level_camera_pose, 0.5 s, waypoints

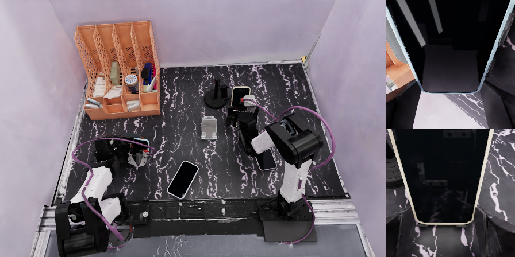R 182 907 610, 1 26 97, 100 0 -1, 76. L -334 907 452, 10 72 69, -11 70 -71, 76. Camera 957, -2 86 50, 100 3 0
R545727402501526597600500499076 L416727363510572569489570429076

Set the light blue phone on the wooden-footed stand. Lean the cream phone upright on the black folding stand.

R546727404502526597600498498089 L417728363512571569489570429088
